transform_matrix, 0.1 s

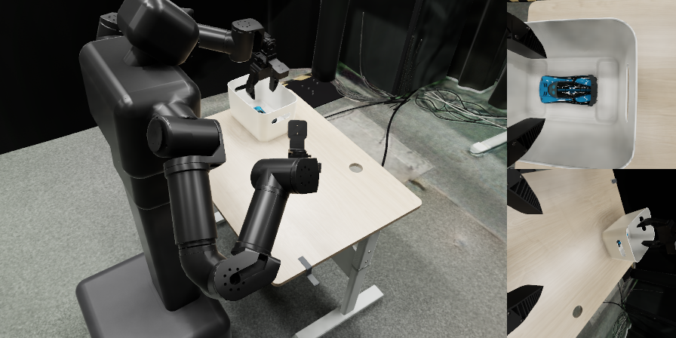R 335 -182 217, 40 63 -66, 85 -52 1, 94. L 522 278 126, 1 5 -100, -100 -6 -2, 83. Camera -238 -900 1099, 37 61 -70, 85 -52 0
right matrix: 0.345 0.851 0.395 0.335 0.567 -0.524 0.635 -0.182 0.748 0.005 -0.664 0.217; gripper: 0.094
left matrix: 0.059 -0.998 0.013 0.522 -0.997 -0.058 0.053 0.278 -0.052 -0.016 -0.999 0.126; gripper: 0.083

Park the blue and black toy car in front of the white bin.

right matrix: 0.345 0.851 0.396 0.335 0.567 -0.525 0.635 -0.182 0.748 0.006 -0.664 0.217
left matrix: 0.072 -0.997 -0.006 0.517 -0.996 -0.072 0.050 0.278 -0.050 0.002 -0.999 0.063; gripper: 0.084
